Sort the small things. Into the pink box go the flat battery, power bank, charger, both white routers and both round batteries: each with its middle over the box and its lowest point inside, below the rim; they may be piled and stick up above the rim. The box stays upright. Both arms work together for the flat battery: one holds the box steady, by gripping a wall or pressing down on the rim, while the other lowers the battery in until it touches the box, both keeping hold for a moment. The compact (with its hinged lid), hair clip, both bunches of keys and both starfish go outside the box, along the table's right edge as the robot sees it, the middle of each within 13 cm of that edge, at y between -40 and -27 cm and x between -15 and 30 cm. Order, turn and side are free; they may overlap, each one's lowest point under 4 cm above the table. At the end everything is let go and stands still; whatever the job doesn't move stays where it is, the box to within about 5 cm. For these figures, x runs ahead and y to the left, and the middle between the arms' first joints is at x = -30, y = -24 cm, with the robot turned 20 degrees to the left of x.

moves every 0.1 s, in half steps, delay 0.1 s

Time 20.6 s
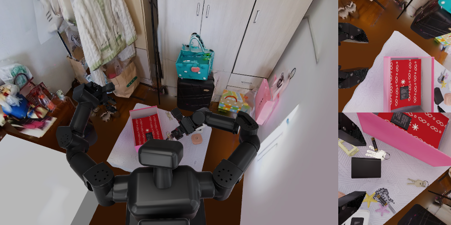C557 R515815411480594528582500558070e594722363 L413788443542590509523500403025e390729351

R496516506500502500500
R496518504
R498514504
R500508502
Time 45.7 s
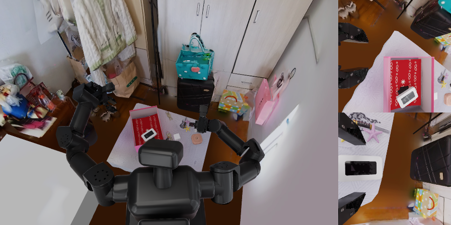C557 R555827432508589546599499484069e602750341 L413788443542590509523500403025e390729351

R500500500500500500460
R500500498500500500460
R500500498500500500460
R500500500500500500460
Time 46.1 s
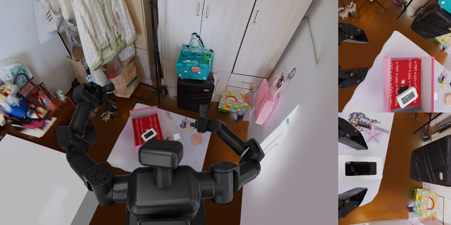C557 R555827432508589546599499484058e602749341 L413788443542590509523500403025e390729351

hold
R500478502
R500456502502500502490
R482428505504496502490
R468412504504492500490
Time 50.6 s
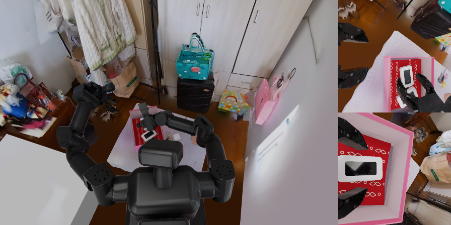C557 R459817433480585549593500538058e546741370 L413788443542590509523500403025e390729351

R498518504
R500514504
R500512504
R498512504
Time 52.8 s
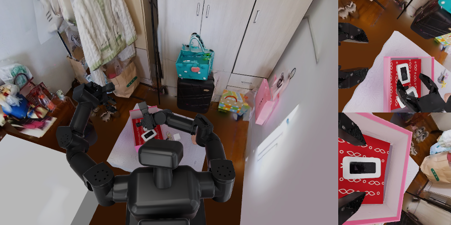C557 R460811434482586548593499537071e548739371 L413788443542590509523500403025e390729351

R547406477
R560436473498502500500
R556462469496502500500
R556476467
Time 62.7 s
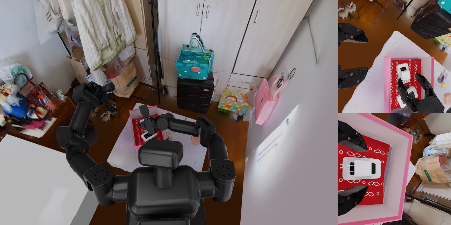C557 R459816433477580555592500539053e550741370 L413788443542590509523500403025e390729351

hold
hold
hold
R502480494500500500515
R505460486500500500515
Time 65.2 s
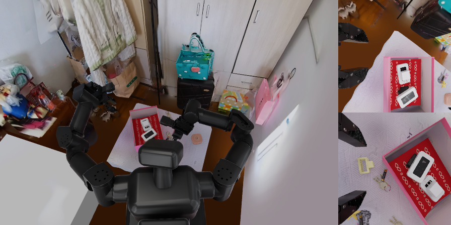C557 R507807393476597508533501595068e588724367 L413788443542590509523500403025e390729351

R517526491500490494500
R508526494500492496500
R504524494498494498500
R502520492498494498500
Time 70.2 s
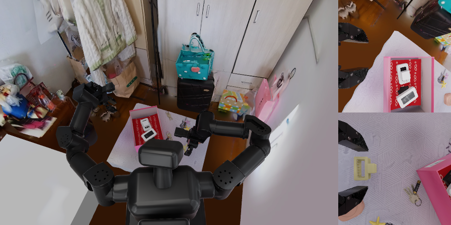C557 R532814381480598504522500597051e606716353 L413788443542590510523500403025e390729351

R543522476
R533524478
R525520479
R513520487
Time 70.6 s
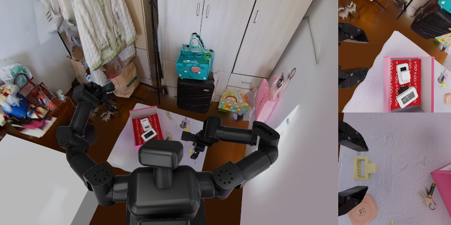C557 R540819377480598505522500598051e612716346 L413788443542590510523500403025e390729351

R504520494
R500518496e500518496
R500516498e500518498
R500514498
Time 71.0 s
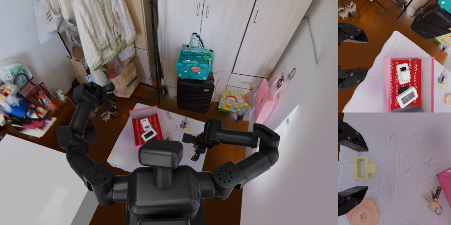C557 R540822376480598504522500598051e613718345 L413788443542590510523500403025e390729351

R500512500
R500512500
R500512500
R502508500
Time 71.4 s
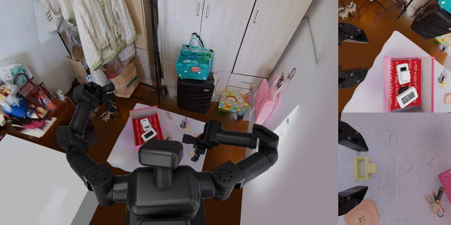C557 R540825376480598504522500598051e613720345 L413788443542590510523500403025e390729351

hold
hold
hold
hold
R500500500500500500515
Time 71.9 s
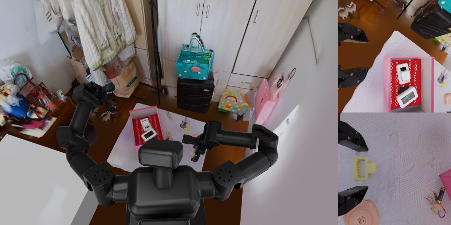C557 R540825376480598504522500598051e613720345 L413788443542590510523500403025e390729351

R500498500500500500515
R500498500500500500513
R500498500500500500507
hold
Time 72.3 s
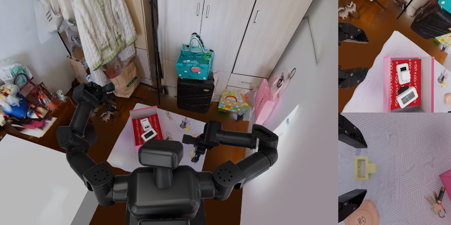C557 R540825376480598504522500598065e613720345 L413788443542590510523500403025e390729351

hold
hold
R500478500
R498458500
R473460522502490502500
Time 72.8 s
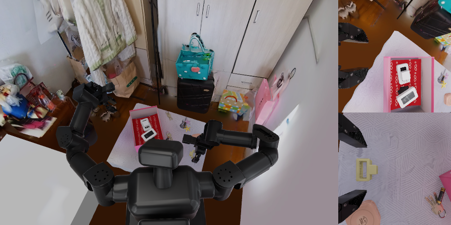C557 R540821376480598503522501597065e612719346 L413788443542590510523500403025e390729351

R450472539504480504500
R452482541504482504500
R454492539502482504500
R447498543500478506500
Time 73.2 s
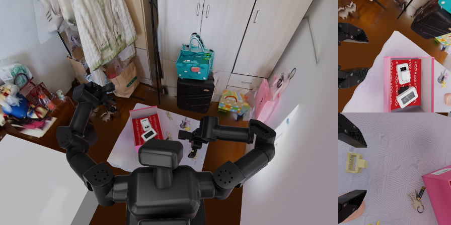C557 R531817383477597502509500600065e608717352 L413788443542590510523500403025e390729351

R441498545500478506500e464510536
R468500528502488502500e479512519
R462500526500486504500
R450500535500478506500
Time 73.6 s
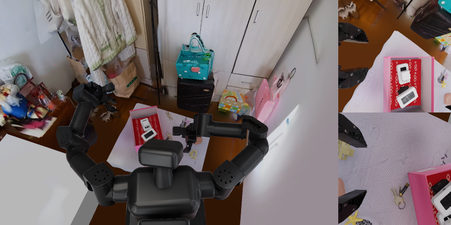C557 R521817389473596498495501600065e601718358 L413788443542590510523500403025e390729351

R443500547502476506500
R447500545500478504500
R450500541500480504500
R458500538500482504500
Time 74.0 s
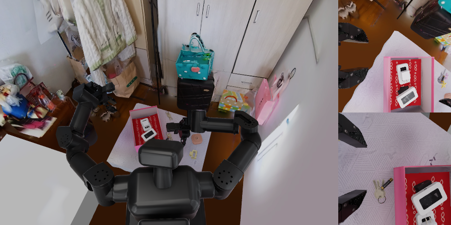C557 R509816398470595493478500597065e593718364 L413788443542590510523500403025e390729351

R470502530500488502500e471514514
R476502527500492502500e477514511
R475500519500492504500
R479500517500494502500
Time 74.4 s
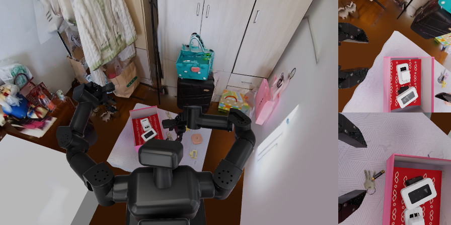C557 R504816403469594490470500595065e587719367 L413788443542590510523500403025e390729351

R485500513500496500500
R487500511
R489500509500496502500
R487500509
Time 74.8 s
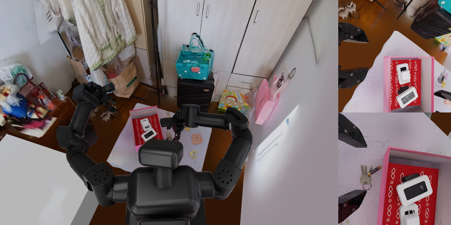C557 R501816405468594489467500594065e584720369 L413788443542590510523500403025e390729351

R489502509500496500500
R488502507
R494500506
hold
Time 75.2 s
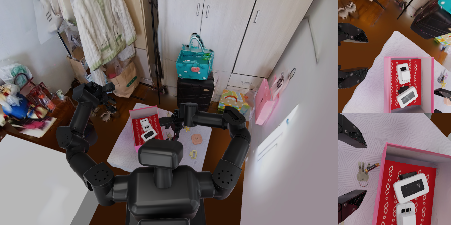C557 R499816406468594488465500594065e582720370 L413788443542590510523500403025e390729351

hold
hold
hold
R494514498500498502469
R488526493500498502469
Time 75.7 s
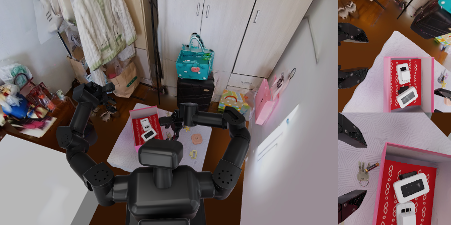C557 R499816406468594488465500594061e582721370 L413788443542590510523500403025e390729351

R492522492500500500474
R494520494500500500488
R494520498
R492520496
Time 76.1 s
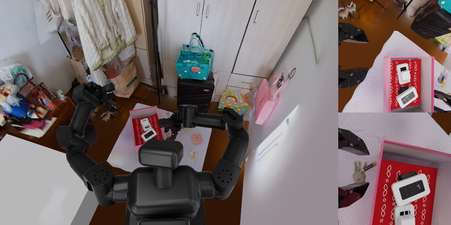C557 R497821405468594488465500594035e581723370 L413788443542590510523500403025e390729351

R494516496
R498510498
R498510498
R496512500
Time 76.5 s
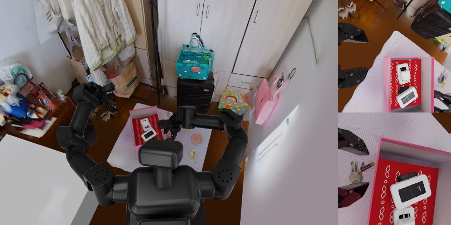C557 R496823405468594488465500594035e580724370 L413788443542590510523500403025e390729351

R496514498
R498514498
R498510498
R498506498
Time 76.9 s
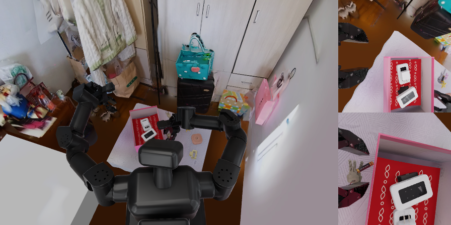C557 R495825405468594488465500594035e579725370 L413788443542590510523500403025e390729351

hold
hold
hold
R500500500500500500465
R500498500500500500465
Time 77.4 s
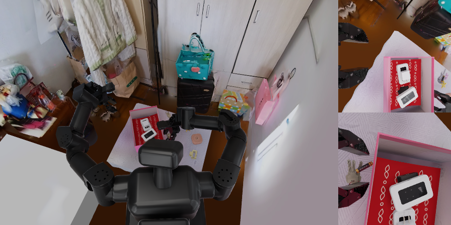C557 R495825404468594488465500594027e579725370 L413788443542590510523500403025e390729351

R500500500500500500474
R500500500500500500491
R500500500500500500490
R500500500500500500490
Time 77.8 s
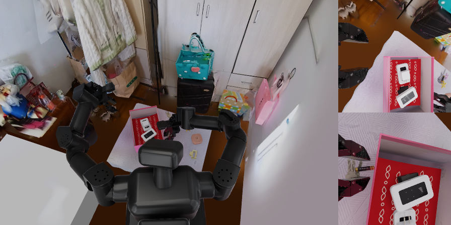C557 R495825404468594488465500594011e579725370 L413788443542590510523500403025e390729351

R504480500
R508462500
R512434503502502502490
R512416507502504504490
R501398514504504506490
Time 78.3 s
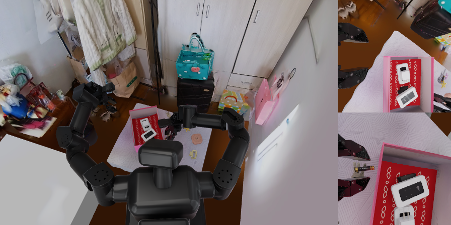C557 R498815404467594489466500594011e583720370 L413788443542590510523500403025e390729351

R489392517506506508491
R458402526505506510490e500484502
R436418532503506510490e473498512
R424452530503506510491
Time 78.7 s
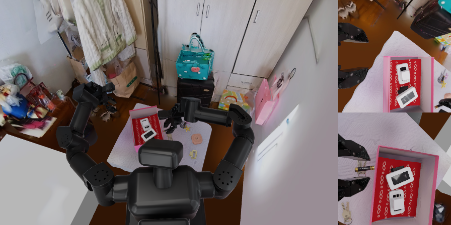C557 R491796409461592493470495595011e583715370 L413788443542590510523500403025e390729351

R430480530504508508491
R437494524502506508491
R435502524502506508491
R432508526502508508491
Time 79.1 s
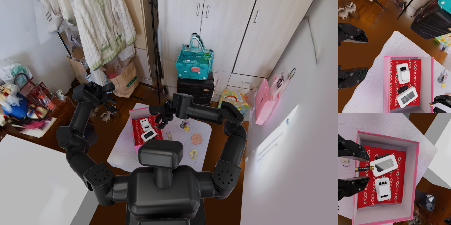C557 R477793415456590497475491596011e573718373 L413788443542590510523500403025e390729351

R433512522500506506491
R439520523500506506491
R439526523502508506491e448542501
R441530521502508506491e450544499
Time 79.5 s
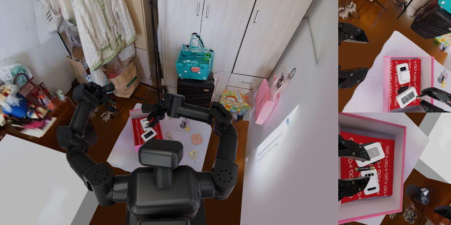C557 R464797420452588501480488597011e562723375 L413788443542590510523500403025e390729351

R441538513500506508491
R449546517502506506491
R455550515502506506491
R463550510502506506491
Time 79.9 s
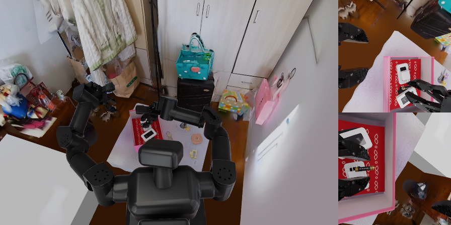C557 R452806423448585503484486598011e553730374 L413788443542590510523500403025e390729351

R478548507500506504491
R484542503
R486534503500502502491
R492520502
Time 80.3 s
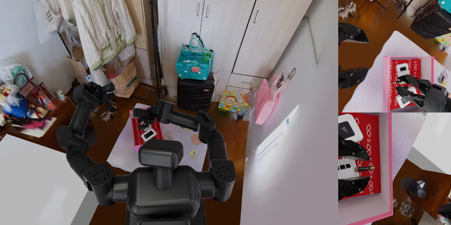C557 R448814424446584505487485598010e547735372 L413788443542590510523500403025e390729351

R498518502
R496516502
R494518500
R496516500
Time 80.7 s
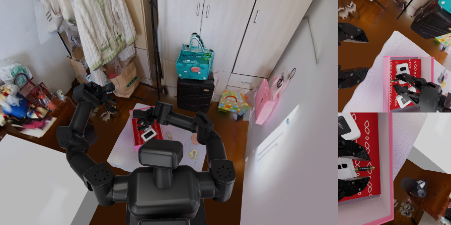C557 R447817424446584505487485598010e545737372 L413788443542590510523500403025e390729351

R496514502
R498514502
R498512500
R498512500
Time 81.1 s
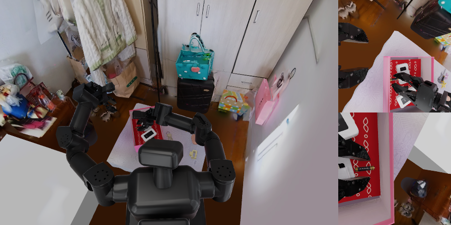C557 R446820424446584505487485598010e543738371 L413788443542590510523500403025e390729351

R498506500
hold
hold
hold
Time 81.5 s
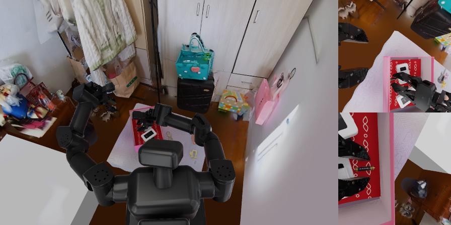C557 R446821424446584505487485598010e543739371 L413788443542590510523500403025e390729351

R500500500502502500515
R500500500502502500515
R500500498500500500513
R500498500498500500506
hold
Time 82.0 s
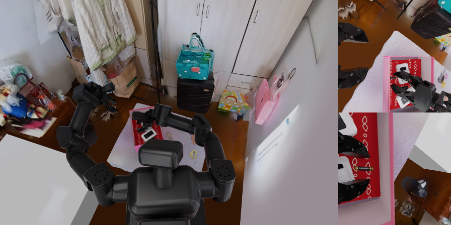C557 R446821424446584506488485598023e543739371 L413788443542590510523500403025e390729351

hold
hold
hold
R506480500500500502522
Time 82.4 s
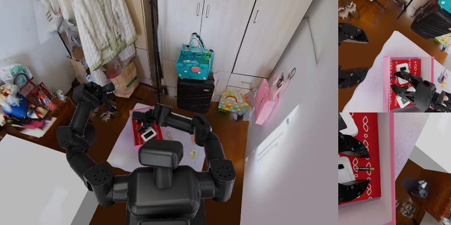C557 R446821424446584506488485598024e544738371 L413788443542590510523500403025e390729351

R512462499500502502522
R524438503500514500517
R530420504498524498507
R539418510498530498500
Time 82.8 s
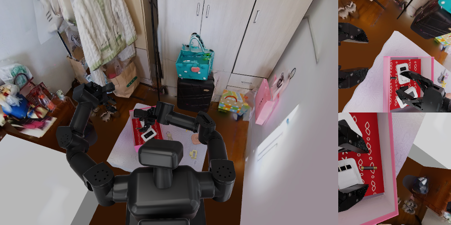C557 R451811425448585510498487599045e550735372 L413788443542590510523500403025e390729351

R549424519498534500500
R557444525496534500500
R556458529496532500500
R539476518498520500500
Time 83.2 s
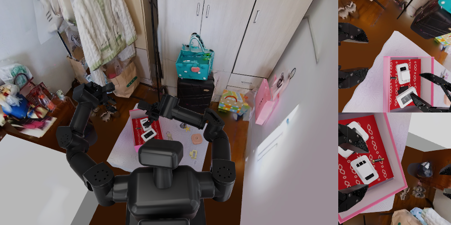C557 R462799430452586520522489597045e557733373 L413788443542590510523500403025e390729351

R541484520498522502500
R553486527496530502500
R543490524496522500500
R541494524496522500500
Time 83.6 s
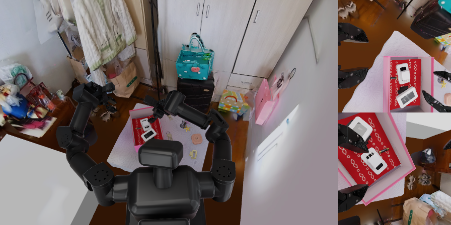C557 R471796435456586526538491592045e560735372 L413788443542590510523500403025e390729351

R552496531496530500500
R541498524498522502500
R541502522496522502500
R554508529494530502500e512502499
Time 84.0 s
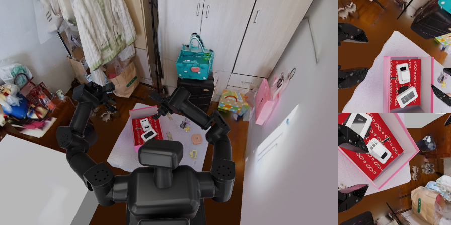C557 R480795440461586532553493585045e561736371 L413788443542590510523500403025e390729351

R541506524496522502500e514492501
R546512529498522500500
R552516533498530500500
R541518522496524500500
